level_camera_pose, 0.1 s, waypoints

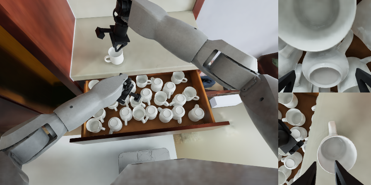R -113 542 484, -32 94 -11, -36 -1 93, 26. L -91 808 333, -9 99 5, -45 0 -89, 88. Base. Head -6 66. Camera 897, 0 92 40, 100 0 0
R472636371468594489464499593026 L477702333491599505455500411088 B500500500 E500500

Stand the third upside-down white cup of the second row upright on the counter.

R471636370467594489464499593028 L477704333494600504453501412090 E500501
